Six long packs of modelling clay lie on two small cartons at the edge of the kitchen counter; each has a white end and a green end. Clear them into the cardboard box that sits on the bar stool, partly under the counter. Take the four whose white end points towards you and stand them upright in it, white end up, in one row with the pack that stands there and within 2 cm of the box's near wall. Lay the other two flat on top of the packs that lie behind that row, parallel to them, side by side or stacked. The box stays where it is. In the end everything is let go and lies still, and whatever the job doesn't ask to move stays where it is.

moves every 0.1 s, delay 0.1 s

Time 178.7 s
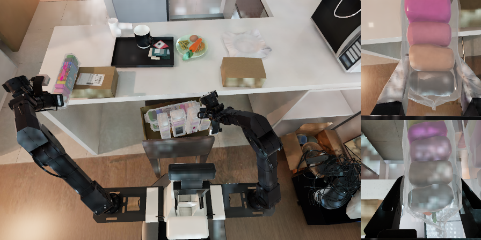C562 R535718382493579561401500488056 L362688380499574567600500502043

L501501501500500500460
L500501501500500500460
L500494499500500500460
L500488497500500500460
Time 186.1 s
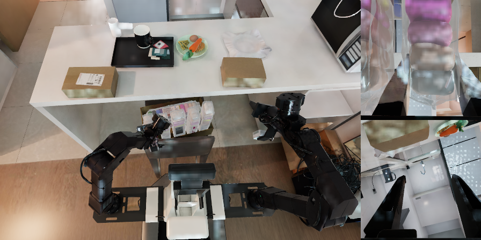C562 R573659355486555582404471503056 L461718363482566573403500476044

L498502499
L499501499
hold
L499501499500500500515
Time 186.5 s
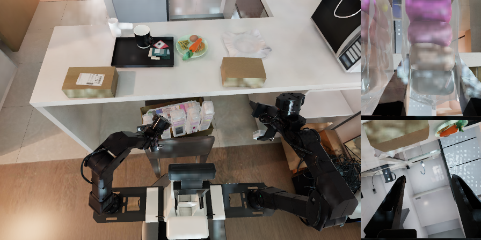C562 R573659355486555582404471503056 L460718363482566573403499476044

L499501500500500500515
L499500500501500500513
hold
hold
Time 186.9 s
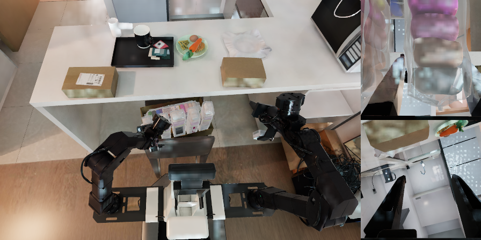C562 R573659355486555582404471503056 L460718363481565573403500476057

hold
hold
L501494496
L503489492
L505483489501500499500
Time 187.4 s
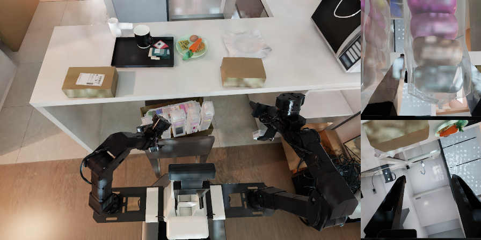C562 R573659355486555582404471503056 L461716361481566573403499476057

L506480490
L505480488
L504481487
L501479478500502499500
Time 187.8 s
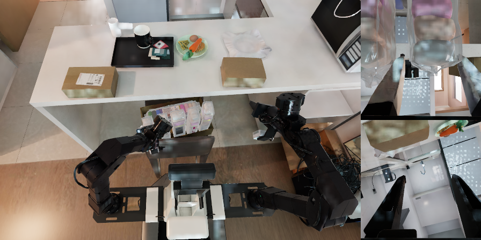C562 R573659355486555582404471503056 L462710357481565573403500475057

L499476471499504499500
L487469464498504500500
L476464459498504500500
L463463464500501499500
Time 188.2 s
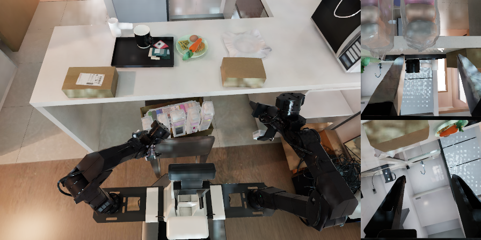C562 R573659355486555582404471503056 L456698342485567572402499480057

L455465471
L456473481502497499500
L462478487503496499500
L475488493502497500500
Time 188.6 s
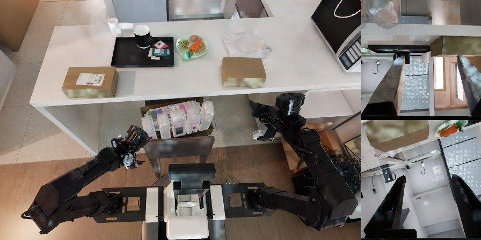C562 R573659355486555582404471503056 L442688335484566574402500478057

L483494495501497500500
L492498497
L497500499
hold
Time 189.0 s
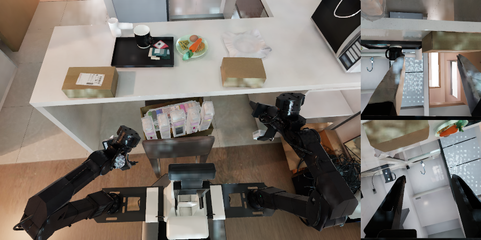C562 R573659355486555582404471503056 L438687334482565574403501476057

hold
hold
hold
hold
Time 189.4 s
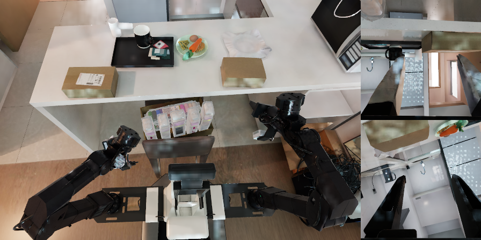C562 R573659355486555582404471503056 L438687334482565574403500475057

hold
hold
hold
hold
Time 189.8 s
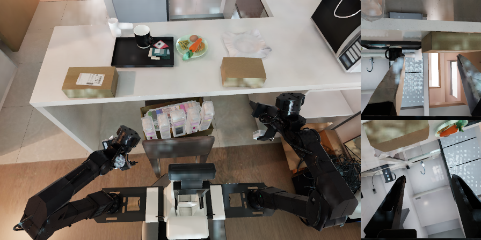C562 R573659355486555582404471503056 L438687334482565574403500475057

hold
hold
hold
hold
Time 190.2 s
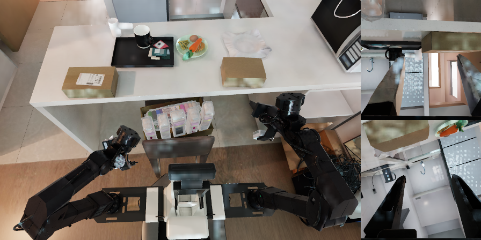C562 R573659355486555582404471503056 L438687334482565574403500475057

done
